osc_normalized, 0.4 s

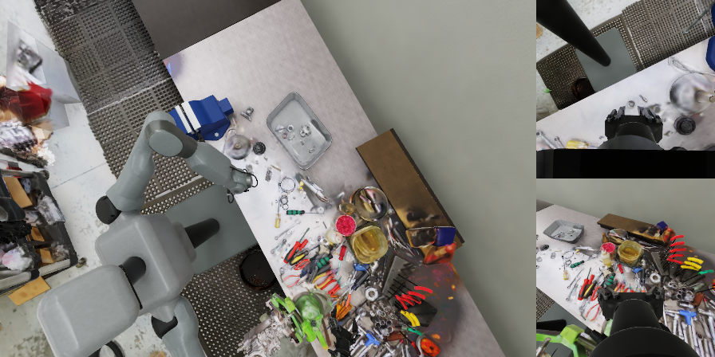R 538 -578 260, 51 26 -82, 48 -88 2, 89. L 415 110 44, 0 0 -100, 43 90 0, 40. Camera 482 -3 1325, 4 6 -100, 88 -47 0

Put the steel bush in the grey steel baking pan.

[0.000, 0.000, 0.000, 0.000, 0.000, 0.000, -1.00, -0.008, 0.002, -0.136, 0.000, 0.000, 0.000, 0.11]
